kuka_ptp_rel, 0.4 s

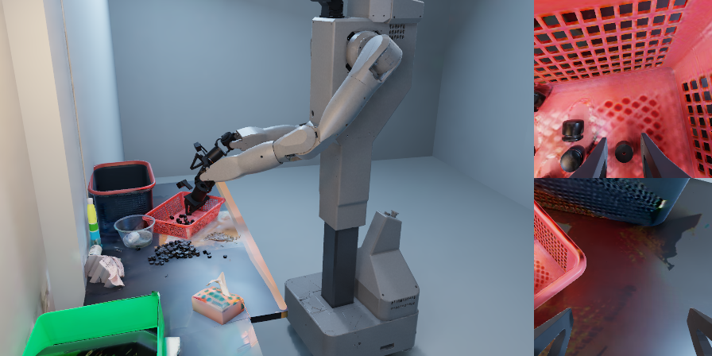R joints 5 -9 0 97 0 -41 1, 598 -295 139, 77 -8 -63, 2 -99 15, 89. L joints 40 2 -62 -41 23 34 17, 670 -137 20, 31 -41 -86, -79 -61 0, 26. Torso joints -170. Base. Camera 1084 1791 884, -35 -87 -34, -93 37 0

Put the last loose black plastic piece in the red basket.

R: GRIP(89.1)
L: PTP_REL {A1 0.00, A2 -0.06, A3 0.00, A4 -0.18, A5 0.00, A6 0.19, A7 0.00}
L: GRIP(26.4)
